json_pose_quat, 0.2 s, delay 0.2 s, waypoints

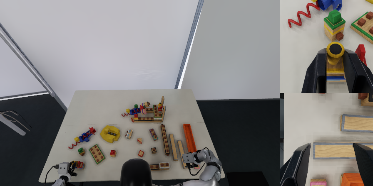R 185 -305 87, 9 45 -89, 99 4 12, 48. L 205 402 81, 87 -4 -50, -7 -100 -3, 17. Camera -64 -9 1015, 67 -3 -74, -4 -100 0
{"right": {"position": [0.185, -0.305, 0.087], "rotation": [0.122, -0.662, -0.712, -0.200], "gripper": 0.048}, "left": {"position": [0.205, 0.402, 0.081], "rotation": [0.004, 0.864, -0.037, 0.502], "gripper": 0.017}}

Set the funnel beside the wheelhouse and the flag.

{"right": {"position": [0.184, -0.305, 0.087], "rotation": [0.125, -0.661, -0.711, -0.203]}, "left": {"position": [0.197, 0.403, 0.072], "rotation": [0.014, 0.872, -0.024, 0.489], "gripper": 0.004}}
